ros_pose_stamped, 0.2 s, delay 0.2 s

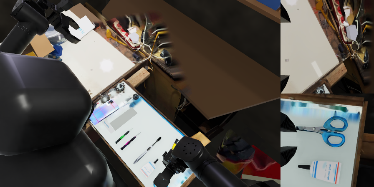R 290 -223 45, 0 0 -100, -15 99 0, 28. L 368 545 230, 48 -26 -84, -49 -87 0, 94. Camera 96 -232 970, 33 36 -87, 74 -67 0
right_pose: {position: {x: 0.2898, y: -0.2231, z: 0.0446}, orientation: {x: -0.073, y: 0.997, z: -0.001, w: 0.000}}
right_gripper: {position: 0.0283}
left_pose: {position: {x: 0.3676, y: 0.5449, z: 0.2300}, orientation: {x: 0.927, y: -0.241, z: 0.277, w: 0.070}}
left_gripper: {position: 0.0944}

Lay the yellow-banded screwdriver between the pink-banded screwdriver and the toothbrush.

right_pose: {position: {x: 0.3711, y: -0.1742, z: 0.0471}, orientation: {x: -0.150, y: 0.989, z: -0.003, w: 0.004}}
right_gripper: {position: 0.0286}
